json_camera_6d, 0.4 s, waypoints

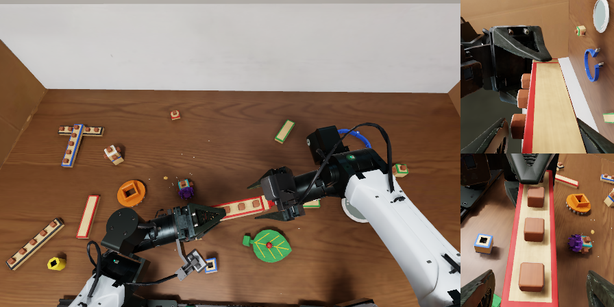R 59 107 552, -87 33 36, -22 -92 31, 62. L -22 133 539, 96 -23 13, -4 37 93, 43. Camera 754, -2 -49 -87
{"right": {"position": [0.059, 0.107, 0.552], "rotation": [-0.439, -0.190, -0.878, -0.223, -0.924, 0.311], "gripper": 0.062}, "left": {"position": [-0.022, 0.133, 0.539], "rotation": [0.259, 0.903, -0.343, -0.042, 0.365, 0.930], "gripper": 0.043}}

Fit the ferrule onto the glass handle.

{"right": {"position": [0.057, 0.114, 0.554], "rotation": [-0.435, -0.238, -0.868, -0.211, -0.910, 0.356], "gripper": 0.063}, "left": {"position": [-0.022, 0.133, 0.538], "rotation": [0.259, 0.905, -0.338, -0.041, 0.360, 0.932], "gripper": 0.000}}
